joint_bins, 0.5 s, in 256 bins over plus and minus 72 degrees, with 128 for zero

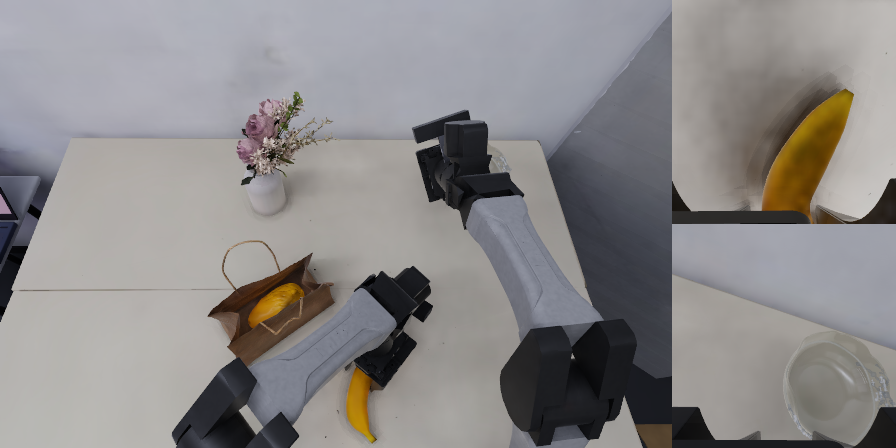R joints 6 126 110 -27 8 -15, 576 -229 117, 74 -8 -67, 17 -94 29, 45. L joints -47 129 102 -68 10 -6, 223 -45 18, -19 -6 -98, -64 -75 16, 56. Camera 150 -1 751, 47 0 -88, -1 -100 0

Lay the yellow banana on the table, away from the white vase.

127 139 141 125 128 128 156 129 127 134 122 128 129 193
